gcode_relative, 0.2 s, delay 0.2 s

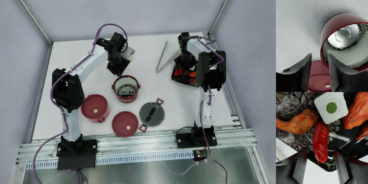R 427 -304 40, 10 -23 -97, -90 -44 1, 54. L 363 81 129, 20 -18 -96, -67 -74 0, 34. Camera -151 -8 888, 46 -2 -89, -7 -100 -2

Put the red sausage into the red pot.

T1 G91 G1 X0.3 Y0.0 Z-1.2 A0.0 B0.1 C0.2 S50.7
T2 G91 G1 X-13.3 Y39.2 Z18.0 A-1.2 B-1.9 C6.0 S33.7
